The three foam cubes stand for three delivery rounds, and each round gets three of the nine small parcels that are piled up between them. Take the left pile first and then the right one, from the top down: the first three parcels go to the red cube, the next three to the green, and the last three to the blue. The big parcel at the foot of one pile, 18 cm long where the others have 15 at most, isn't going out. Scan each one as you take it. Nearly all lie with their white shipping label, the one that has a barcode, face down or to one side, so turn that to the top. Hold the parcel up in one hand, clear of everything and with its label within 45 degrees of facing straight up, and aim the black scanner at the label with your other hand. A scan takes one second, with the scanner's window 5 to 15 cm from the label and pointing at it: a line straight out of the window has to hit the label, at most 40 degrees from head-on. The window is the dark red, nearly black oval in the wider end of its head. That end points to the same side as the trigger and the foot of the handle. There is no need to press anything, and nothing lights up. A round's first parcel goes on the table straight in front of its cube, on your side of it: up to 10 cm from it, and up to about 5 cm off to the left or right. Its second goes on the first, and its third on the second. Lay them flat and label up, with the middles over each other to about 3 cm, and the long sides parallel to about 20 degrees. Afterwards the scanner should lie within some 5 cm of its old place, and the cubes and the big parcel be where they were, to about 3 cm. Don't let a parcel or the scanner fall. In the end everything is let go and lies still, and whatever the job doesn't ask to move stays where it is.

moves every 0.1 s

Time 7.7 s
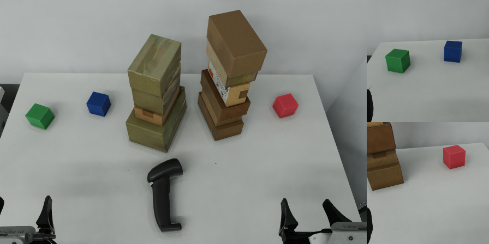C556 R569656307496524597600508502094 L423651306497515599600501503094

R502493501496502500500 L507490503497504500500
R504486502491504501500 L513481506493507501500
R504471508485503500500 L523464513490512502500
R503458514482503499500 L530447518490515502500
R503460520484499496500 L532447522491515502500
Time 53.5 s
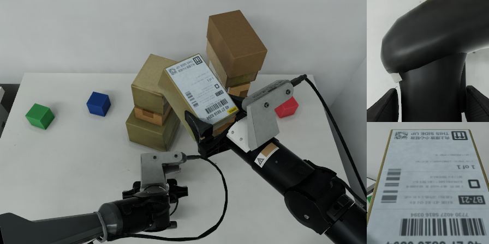C556 R512606333440520578580509559079 L488678323495587550600500509054

R491519501496498494490 L469478498507513507490
R488527501495497491490 L465485498508514509490
R486535501493496489490 L464488497508515510490
R485538501493495488490 L465489496508515510490
R485540500493495487490 L465489496508515510490
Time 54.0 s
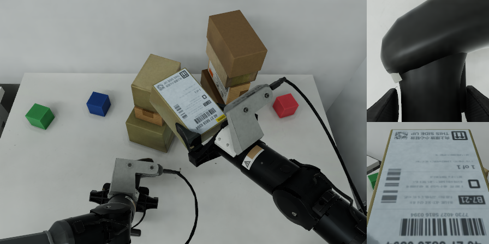C556 R508615333439531573577503563079 L469673319494582557599513492054

R485541498493494486490 L465489495508515510490
R486540497493494487490 L466490496508515511490
R487539496493493486490 L466487497509514512490
R488537496493493487490 L466484498510512512490
R488537495493493487490 L464481498510511513490
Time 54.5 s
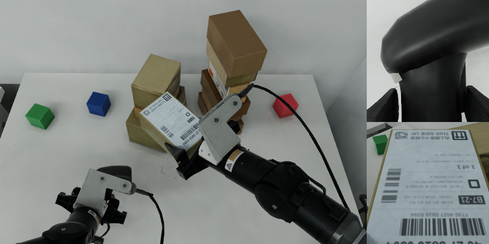C556 R503628331439547564571495570079 L454669315496576565594525477054

R491525496495495491490 L474486501508507511490
R491527495495494490490 L476480504509507513490
R489531494494493488490 L476473506510509514490
R490529494494493489490 L479474506509508513490
R491534494493492487490 L487470511510510516490
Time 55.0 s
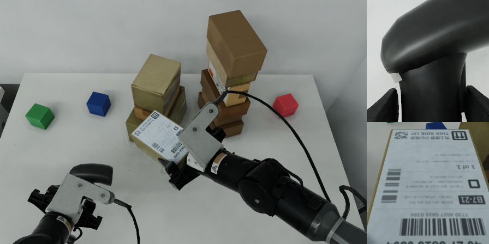C556 R499639329441559556563490577079 L444661315494568573588538471054

R490539493492490485490 L496465517511512518490
R492545494490490484490 L507459524512515520490
R495548494488490484490 L517455528512516520490
R498535495490493488490 L517465523509512515490
R498528493491494491490 L517470522508511514490
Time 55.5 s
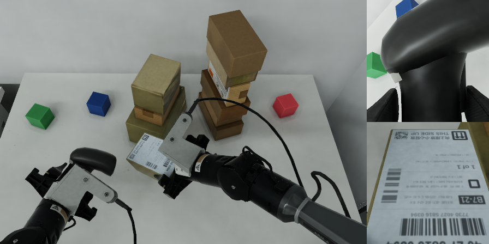C556 R495653328447574542550487586079 L445649320495559581573557463054

R499522493492495493490 L517473522507510514490
R500521492492495493490 L518473522507510514490
R501519492492495494490 L517475520506509512490
R502514493494497495490 L516478518506507510490
R503509493495498497490 L515480516506506508490
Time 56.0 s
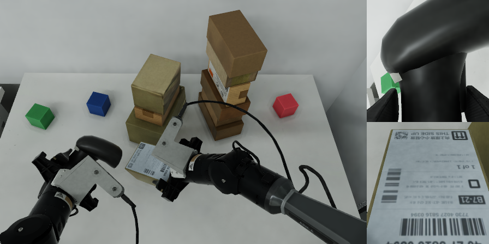C556 R494658327449578536544488589079 L448644325495555583563567460054

R504506494495500498490 L515482515506506507490
R505505494496500498490 L514482514505506507490
R505505494495500498490 L514482513505505506490
R505506493495500498490 L515483513505505506490
R504504495496500499490 L514483513505505505490
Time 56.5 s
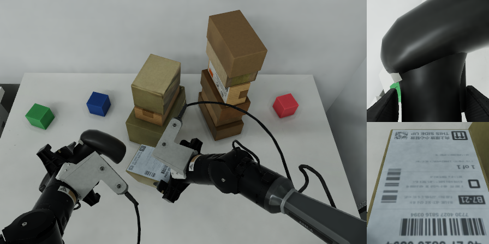C556 R494659326450580534543489590079 L450640327495553585557571459054

R503503497 L512485512505504505490
R502501498 L511487510505504504490
R501501499 L511489510504503503490
R501501499 L510489509504503503490
L510489509504503502490
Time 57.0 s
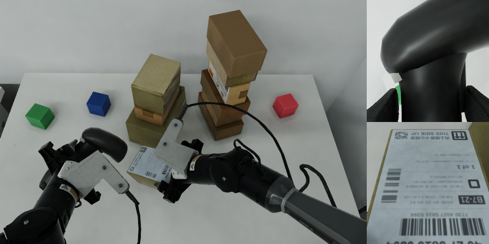C556 R495660326450580532543491590079 L451639328495552585555573459054

L510489509504503502490
L509491507503503502490
L506495504
L503497502
hold
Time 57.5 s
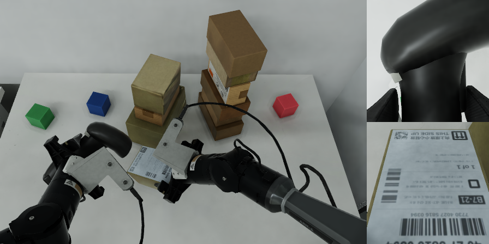C556 R495660326450580532543491590079 L453637330496550587552575459054

hold
hold
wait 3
R513499503502504500490 L507505499497498495490
R527499506503509499490 L514510498495496490490
R538498508504513500490 L518514497493494486490
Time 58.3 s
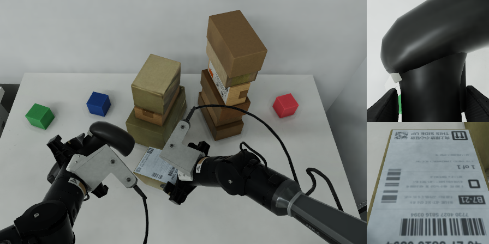C556 R498661325452581533546491588079 L454637330497551586555573459054

R543496510505515500490 L520516496492493485490
R541496510506514501490 L520515497492493486490
R541497509506514501490 L520515496492493486490
R542498508506514501490 L521516495492492486490
R541499508506514501490 L521516495492492486490
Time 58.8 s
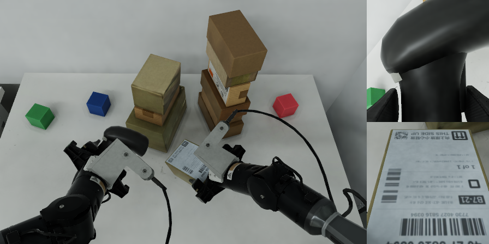C556 R518660327461579547564487575079 L463644330498560580571557459054

R541500511507515502490 L522517494491491485490
R542500513508516502490 L522518493491491485490
R537500514507514502490 L520517492491491486490
R536499517508514502490 L521518491491491486490
R537499519509515503490 L523519490491490486490
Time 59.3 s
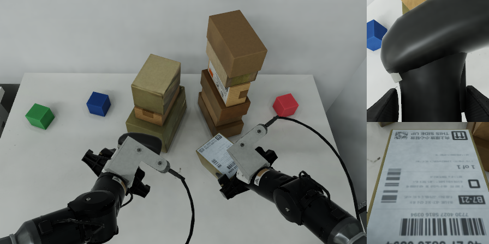C556 R533662330470575558578485560079 L470650329499567574583542463054

R532499518508513503490 L521517490492491487490
R532499521508513503490 L520516489491490487490
R534499524509513502490 L520517488491488487490
R531498523509512502490 L517516488491489488490
R532499523509513502490 L516516488491488489490
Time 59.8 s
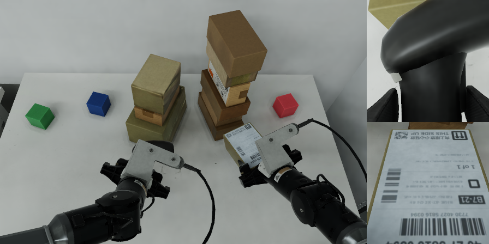C556 R548662337480569570590484541079 L479658327500574567592526472054

R534501525509513502490 L515517488491487489490
R532502524508512502490 L514515489492487489490
R532503525508513503490 L512515489492487490490
R534504526509513504490 L511515489492486490490
R533504526509512503490 L510514489492487490490
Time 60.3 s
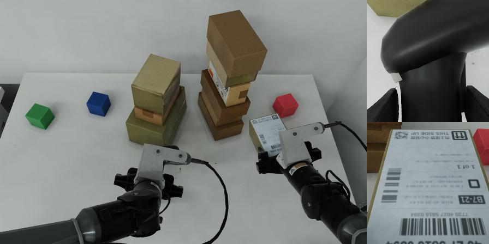C556 R564663345495561579597486518079 L486666325498581559598512488054

R531505527510510504490 L509514488493486490490
R531506530511509505490 L509514488493486490490
R530506530511509506490 L509513489493486491490
R529509528511508507490 L508515489493487492490
R529511527512508508490 L506516489494487492490
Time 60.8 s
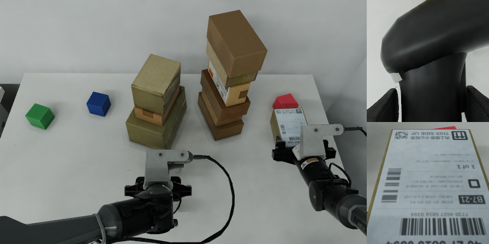C556 R577668353504555583600492501079 L490673324496584554600503502054

R523509524511506507490 L504514490495489493490
R514512519510503506490 L501515492497493496490
R509517515508501505490 L498518494498496498490
R504517511507500503490 L497518494
R500517507506499501490 L494517493
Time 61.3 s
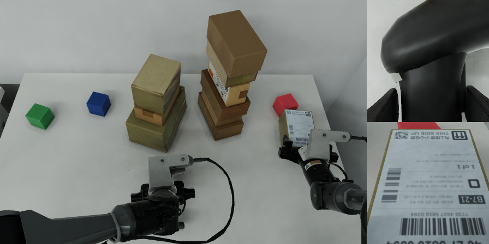C556 R585679358507551586600501491079 L492683324496586551599499510054

R497512505506498500490 L493512493
R497508505506498499490 L492509493
R498504505505499499490 L492505493
R497502505505499499490 L492502493
R497500504504498500490 L491500493499497501527
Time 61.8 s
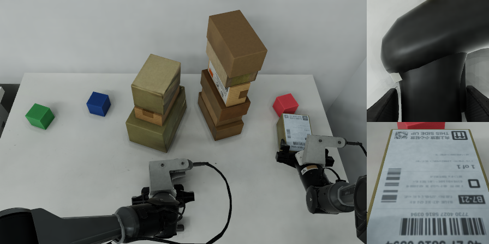C556 R585684359508549587600500491079 L492687323496586551600499510054

R496500503504498500490 L491499493499497501527
R495500503503498500516 L490497491498497501522
R495500502502498500516 L489496489497497501500
R495500501502498500514 L490487484497497501500
R495497500 L491478478497497501500
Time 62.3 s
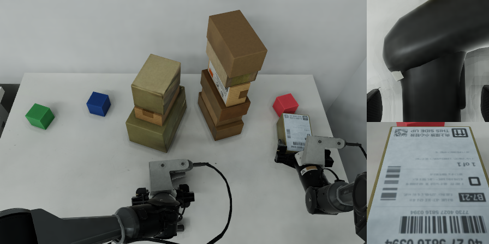C556 R585685359508549587600501491093 L492686323496586551600499509080

R494494493502498500500 L492467472498497501500
R493490486502497500500 L493460469497497500500
R493487486502497500500 L492464471497497500500
R493482479503498501500 L491462480496499498500
R492479472503498501500 L491459488496500497500
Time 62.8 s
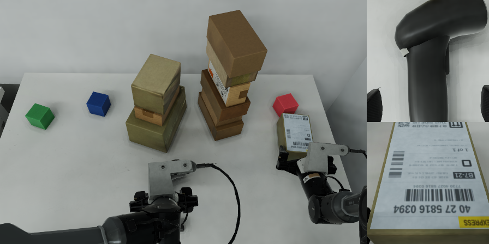C556 R585682351508550586600501491093 L493672316498586551600497509080

R492481472502498501500 L492462493496501497500
R492483473502497500500 L492462499496502496514
R492485474502497500500 L491462505497503495514
R492486473 L492459508497505494507
R492490482 L494469504497504496500
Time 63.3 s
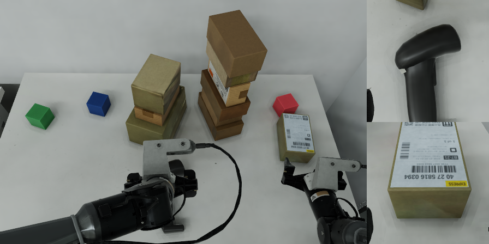C556 R584676340508549587600500491093 L494658320505586551600492504093

R495490497501498501500 L494470507498505497500
R499487510501499501500 L493469511499506497500
R502484517502500500500 L493464516500509496500
R500486517 L494471510500507496500
R497491512503498500500 L495473513500508497500
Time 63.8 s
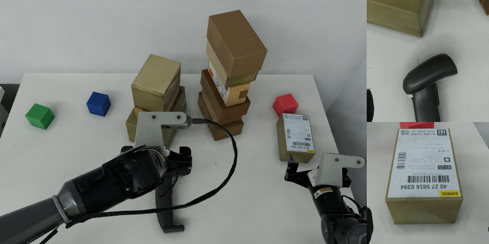C556 R585672340509550586599500489093 L491646329509585551600492495093

R496494508502498500500 L495473517501508497500
R496495506502498500500 L495469523502510497500
R496495506503498501500 L498479515500508497500
R495495507503498501500 L499482516500508498500
R495494507503498501500 L498481521501509498500
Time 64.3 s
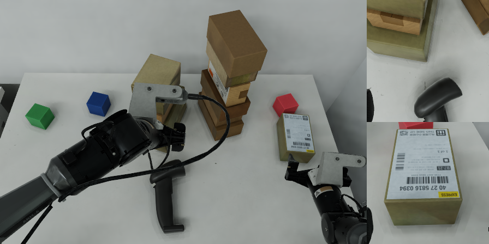C556 R585672340510550586599500489093 L489638338513584553599494486093

R495495506503498500500 L498477528502511498500
R497497504 L500481519502509497500
R498499503 L500481519502509496500
L499481522502509496500
L498479526503509496500
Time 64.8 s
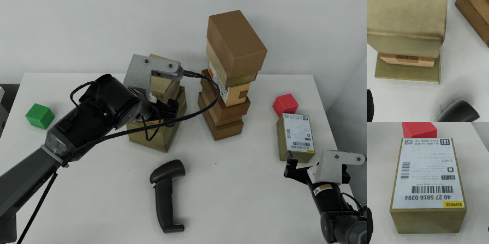C556 R584670342508548588599501490093 L485633353514583553597499475093

L499480520503508496500
L501481514504507495500
L502481510504507494500
L503480508504506493500
L505480507504505493500
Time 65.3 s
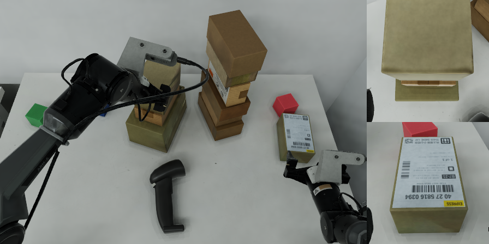C556 R584671342508548587599501490093 L481631362515583554595503469093

L506480504504505493500
L507481502504504492500
L507481501504504492500
L507480501504504492500
L507478502504504492500
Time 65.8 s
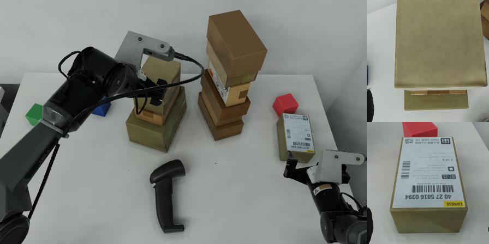C556 R584671342508548587600501490093 L480631365515582555594505466093

L508479500504504492500
L509480496504503491500
L510481494503503491500
L511481493503503491500
L511481493503503491500
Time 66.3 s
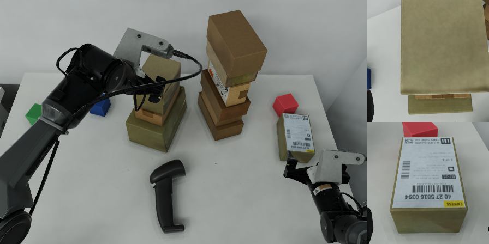C556 R584671342508548587600501490093 L479630367516582555593506465093

L511481493503502491500
L509482494503502492500
L506485496503501494500
L504492498502501496500
L502498499
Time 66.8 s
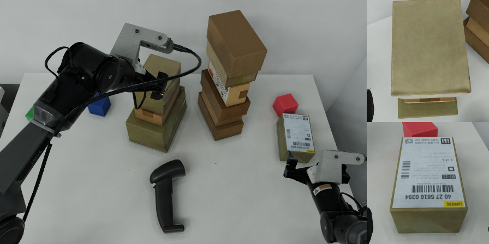C556 R584671342508548587600501490093 L482625365523579557593500463093

hold
L500502500
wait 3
L501506507500499501500
L502510511501498501500
L502513514
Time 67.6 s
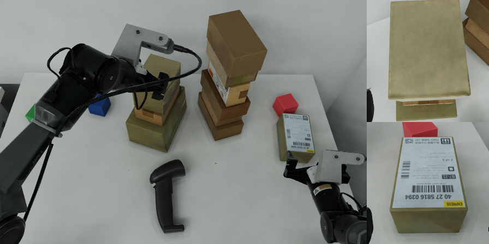C556 R584671342508548587600501490093 L482627367523578558593500464093

L501511512
L501512510
L501512508
L502513508
L502513507499499501500
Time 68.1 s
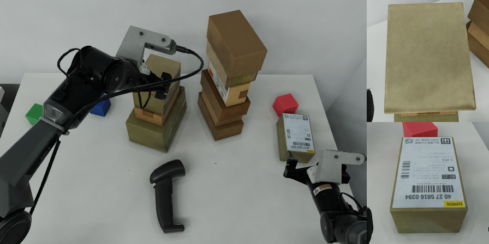C556 R584671342508548587600501490093 L483630369523578558593500464093

L502513507
L502512507
L501510506
L500508504
L499506503
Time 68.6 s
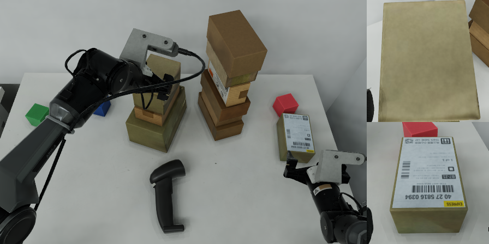C556 R584671342508548587600501490093 L484632371523578558593500464093

L499504502
L499504502
L499504502
L499503502
L499502502
hold
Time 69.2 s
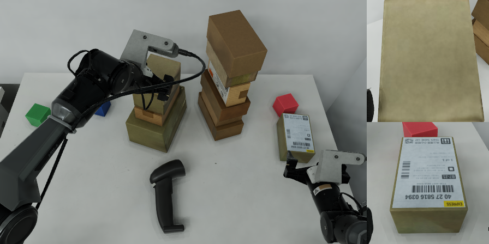C556 R584671342508548587600501490093 L484634371522579558594500465093

hold
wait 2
R491494502502496500500 L503506505499501499500
R483488505504492500500 L506513509
R471482507506486501500 L508515513
R462477507508482502500 L509513513500501498500
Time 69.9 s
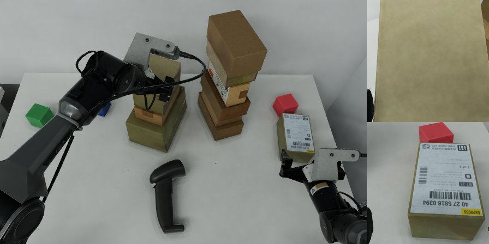C556 R579669344500545589600501500093 L485639374521580557594500465093

R470481504507486502500 L507506509501501497500
R468481501506486501500 L506503508502501497500
R465480499506484501500 L506503507
R471483499505487502500 L505503505
R467482497505485502500 L505505504
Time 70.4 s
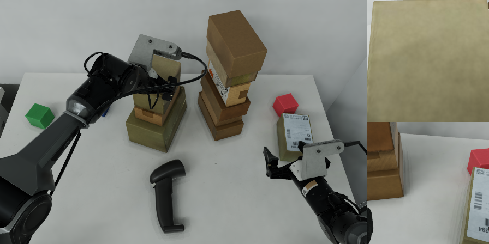C556 R567663344481540590598502520093 L486642378522579558594500465093

R464481496505484502500 L505503504
R471483496504488502500 L504501503
R469482494504486503500 L504497501
R467481493503485504500 L503494500
R473484494503488503500 L503494499
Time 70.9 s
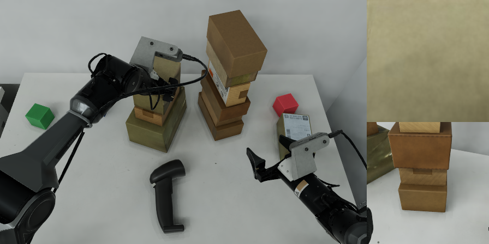C556 R552657342459534585590502543093 L486645379522579557594500465093

R471482492502487504500 L503494499501501499460
R469480491502485504500 L503494499501501499460
R475483493501488504500 L503494499501501499460
R474481491501487504500 L502495499500501499460
R472479489500486505500 L502495499500501499460
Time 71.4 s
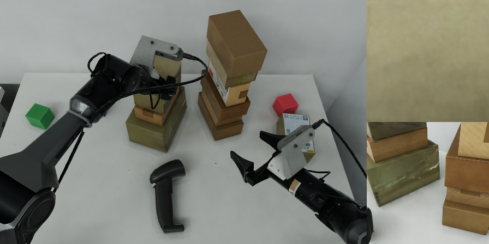C556 R540650339440530574579504562093 L487644379523579557593499464080

R478482492500490505500 L501497499500501500460
R476480489500488505500 L499490498
R473477486500487504500 L498482497
R468471482499484505500 L498471496503502503490
R467469478499483504500 L499465495506504505490
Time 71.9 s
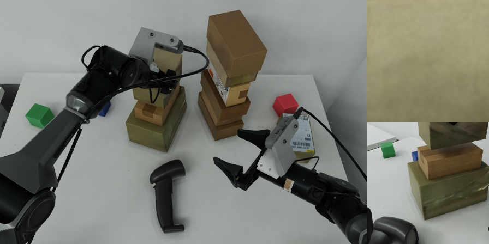C556 R526641332422527557560506580093 L487637379523578558593500463080

R471469477499484504500 L499468496510506507490
R474471478499486504500 L499471496514508509490
R481476483498490503500 L501477497514507508490
R484477485498492502500 L502479497516509509490
R485477485498493502500 L503480497517510511490
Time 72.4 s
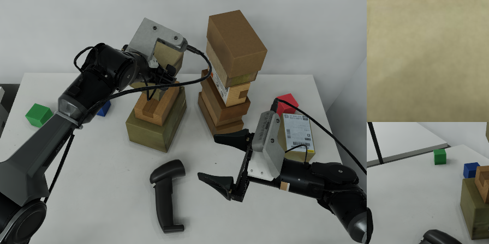C556 R515631320410526534536507593093 L487627377522570567588515455080

R491483493498498502500 L503478495519512512490
R497490502498503503500 L504477494520512512490
R502494509498506503500 L504480492520513512490
R504495513498508504500 L504482491520513513490
R504495513498508504500 L503487489520514513490
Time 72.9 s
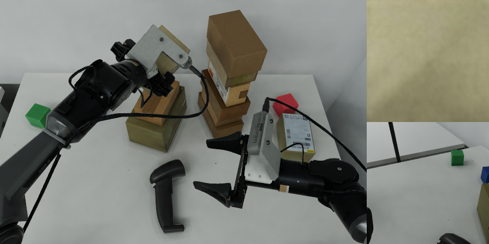C556 R513629316408527527529507595093 L487621374524559577577537448080

R504495514499508504500 L503490488519514513490
R504496513499508503500 L500496486518515513490
R504497510499507502500 L499501485517515514490
R503499506499504501500 L498506483517515514490
R501501502 L496509483516515513490
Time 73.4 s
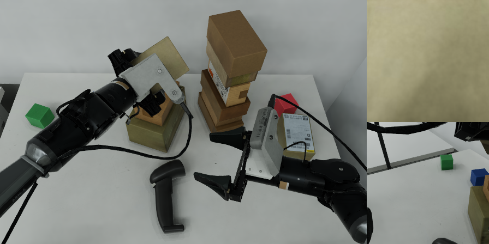C556 R513628319409525533536508593093 L486620367532545583555563445080

L497507484517515512490
L499505485517516512490
L501503485517515511490
L503502485517515511490
L505501484516515510490
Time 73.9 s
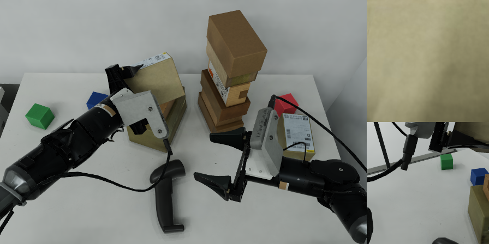C556 R513628319409525533536509593093 L484621359543533584532581452080

L506502484516515510490
L507502483515516509490
L508503482515516509490
L509505480514516509490
L510506479513516508490
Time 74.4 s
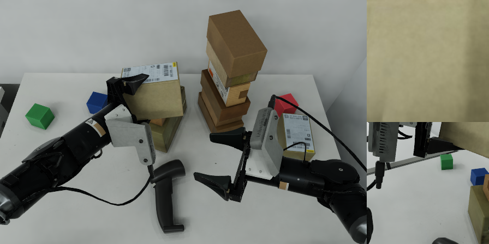C556 R513628319409525533536509593093 L486619351558520579510594468080

L510508478512516508490
L510509476511516507490
L510512474510516507490
L510515473509516507490
L509517474507515506490
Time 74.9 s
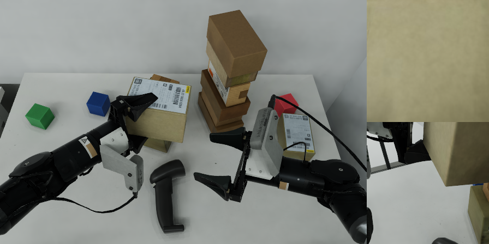C556 R513628319409525533536509593093 L489619339573513567493599488080

L508517477505513505490
L506516482502511504490
L504515489500507502490
L503515493497505500490
L502516495496503499490
